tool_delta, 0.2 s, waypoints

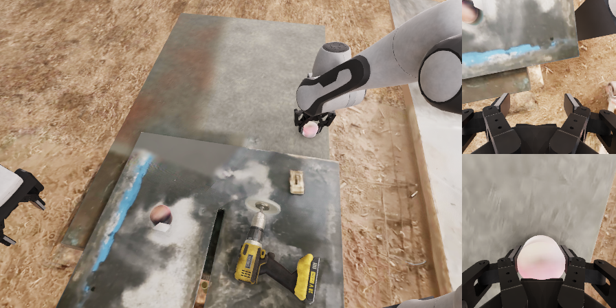R 277 789 703, 0 100 0, 100 0 -2, 48. L -410 556 249, 0 100 0, -38 0 -93, 70. Camera 782, 0 80 60, 100 0 0

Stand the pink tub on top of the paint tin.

R499501458500500502460 L500500500500500500499
